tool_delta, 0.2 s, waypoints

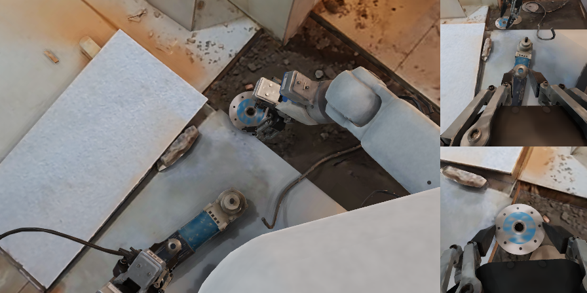R 62 1172 353, -55 82 18, 30 0 95, 83. L -85 1034 62, 43 71 56, 79 0 -61, 27. Camera 1190, 0 97 23, 100 0 0

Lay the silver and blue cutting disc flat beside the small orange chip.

R497549504486500520459 L500500500500500500473
